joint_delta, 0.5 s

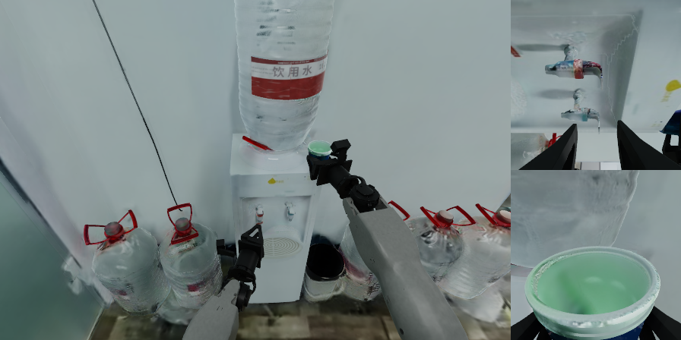R joints -23 -12 13 88 -17 -17 7, 800 -133 893, 94 33 0, 33 -94 -1, 62. L joints 5 14 -26 -89 105 -8 2, 666 55 704, 96 -29 -1, 1 -1 100, 33. Torso joints -459. Base. Camera 155 60 1336, 80 0 -61, 0 -100 -1

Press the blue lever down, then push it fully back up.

R496500503489501508504494 L500500500500500500500501 B500500500
